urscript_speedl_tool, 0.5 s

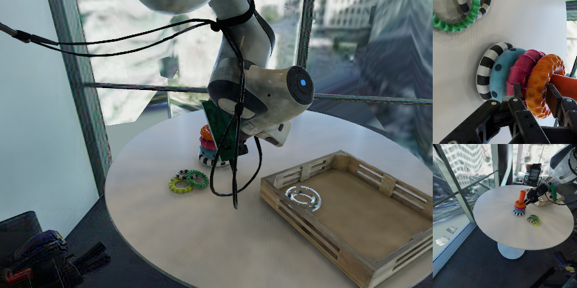R 13 362 708, -38 63 67, -30 -77 56, 34. Camera 458, 0 48 88, 100 0 0

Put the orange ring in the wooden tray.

speedl(in_tool([-0.001, 0.000, 0.000, 0.01, -0.01, 0.00]), a=5)
rq_move(167)
